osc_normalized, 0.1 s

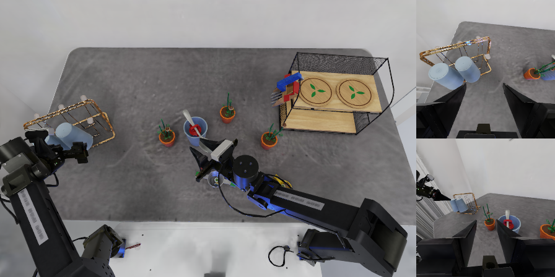R 278 41 201, 63 76 -18, 72 -65 -22, 39. L 272 421 200, 69 1 -72, 7 -100 5, 78. Camera -7 2 887, 41 1 -91, 1 -100 -1

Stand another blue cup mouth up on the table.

[-0.024, 0.006, 0.024, 0.058, -0.042, 0.021, 0.15, 0.043, 0.066, -0.023, -0.003, 0.010, 0.067, -0.64]
